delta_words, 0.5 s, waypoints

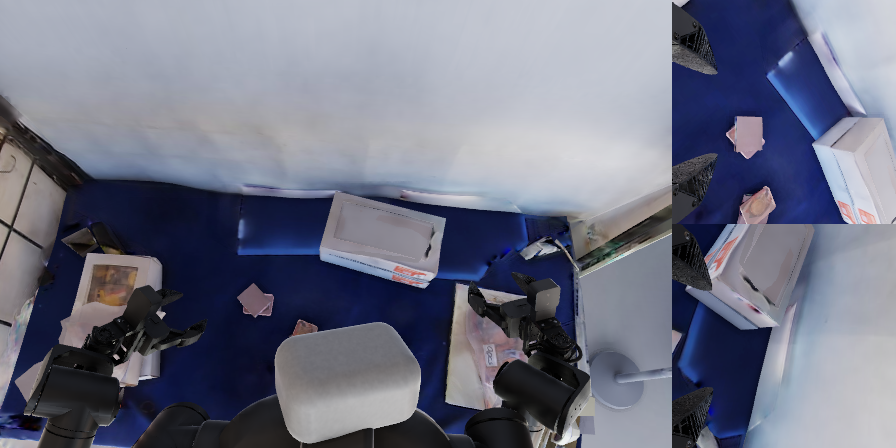R 357 1023 291, -18 60 78, 97 0 23, 92. L -309 1050 225, 44 75 49, 73 2 -69, 78. Camera 1240, 1 93 38, 100 -1 0

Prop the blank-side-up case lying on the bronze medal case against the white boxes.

L right 27 down 46 away 16 tipnear 10 cw 31 tipleft 14 close 1
